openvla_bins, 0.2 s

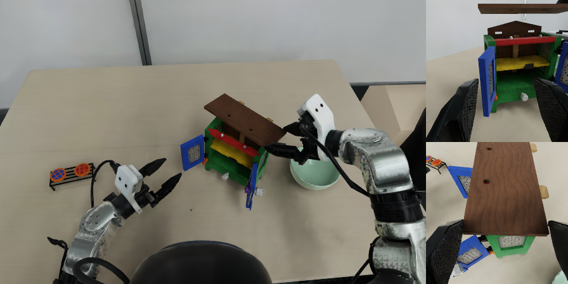R 136 -6 579, -70 -11 70, 65 -50 57, 73. L -93 58 601, 71 -59 39, 70 56 -43, 49. Camera 671, 2 -63 -78

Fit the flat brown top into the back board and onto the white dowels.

124 135 132 127 123 122 102 128 128 128 128 128 128 155
